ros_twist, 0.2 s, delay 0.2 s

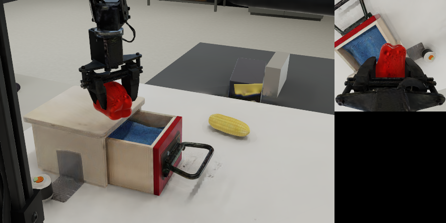R 288 91 163, 1 0 -100, -89 45 -1, 45. Camera -162 -201 399, 81 37 -45, 41 -91 0

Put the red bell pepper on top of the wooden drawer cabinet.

twist: {linear: {x: 0.021, y: 0.136, z: 0.008}, angular: {x: 0.02, y: 0.04, z: -0.04}}
gripper: {position: 0.030}
